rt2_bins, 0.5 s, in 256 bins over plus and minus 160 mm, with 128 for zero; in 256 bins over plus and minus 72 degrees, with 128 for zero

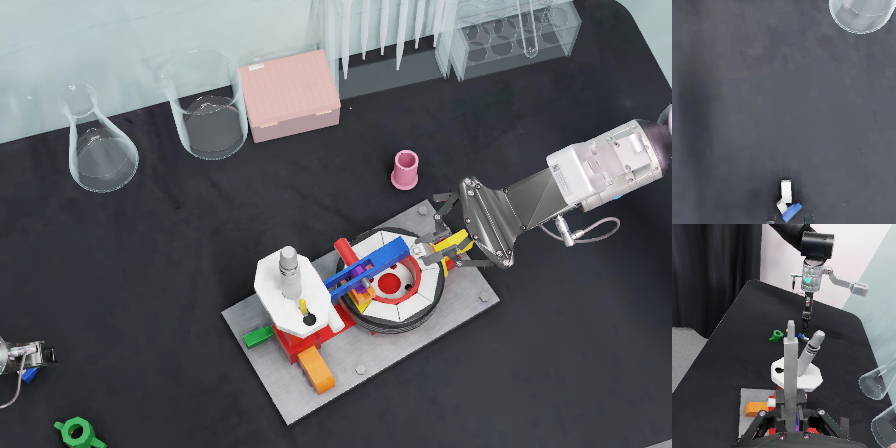R 437 -84 266, -11 94 -32, 93 21 30, 11. L 493 350 60, 27 -1 -96, -4 -100 0, 27. Camera 93 86 1089, 42 -10 -90, -23 -97 0

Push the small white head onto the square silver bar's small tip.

0 128 128 128 128 128 128 255 128 129 128 128 128 128 160
